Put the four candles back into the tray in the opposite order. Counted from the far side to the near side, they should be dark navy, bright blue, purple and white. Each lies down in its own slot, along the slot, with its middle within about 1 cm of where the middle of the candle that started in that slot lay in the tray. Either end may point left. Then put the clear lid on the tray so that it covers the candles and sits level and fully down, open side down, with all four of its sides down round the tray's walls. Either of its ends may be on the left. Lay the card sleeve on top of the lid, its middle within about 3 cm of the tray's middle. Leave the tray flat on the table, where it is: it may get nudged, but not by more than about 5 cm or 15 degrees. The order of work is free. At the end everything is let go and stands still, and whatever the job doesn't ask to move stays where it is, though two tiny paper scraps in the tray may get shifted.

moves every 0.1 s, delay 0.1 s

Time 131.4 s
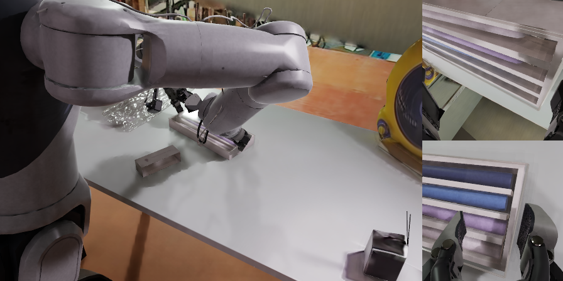C534 R516652478522573565581523446061e522550383 L479650512556579475453555569121e386560492

R505496496 L493498507
R503497498 L495498505
R502498500 L497499503
L498500502
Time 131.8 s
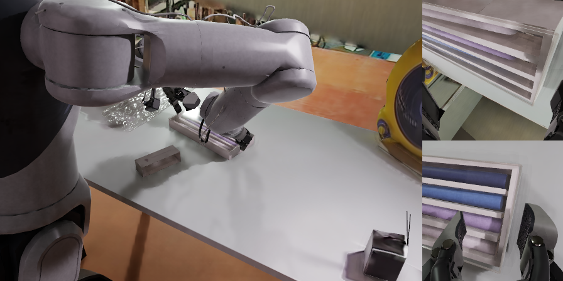C534 R517651477522573565581523446061e523549382 L477649513556579475453555569121e384559493

L498501503
L498501503
L499501502
L499501502
